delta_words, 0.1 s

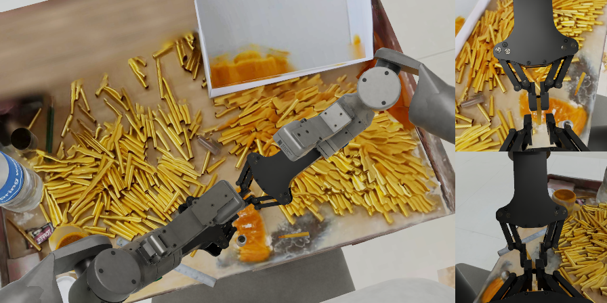R 17 887 125, -77 30 -57, -60 0 80, 5. L -1 902 113, 57 71 42, 60 0 -80, 18. Camera 993, 0 98 22, 100 0 0

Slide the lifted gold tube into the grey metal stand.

R right 2 up 2 near 1 tipaway 1 tipright 1 close 5 L left 5 up 9 near 5 tipaway 0 open 1
